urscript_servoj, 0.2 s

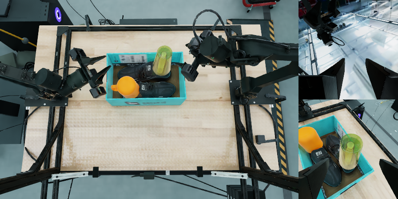R joints -1 70 77 -52 22 19, 77 -130 302, 38 63 -68, 87 -50 2, 79. L joints -13 56 24 55 -35 -152, 19 141 372, 38 -86 35, 85 47 24, 33. Camera -244 -4 981, 22 0 -98, -1 -100 0
servoj([-0.0248, 1.2220, 1.3353, -0.9055, 0.3920, 0.3252]) # right
rq_move(2) # right
servoj([-0.2327, 0.9694, 0.4267, 0.9653, -0.6079, -2.6566]) # left
rq_move(149) # left

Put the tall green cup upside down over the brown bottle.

halt
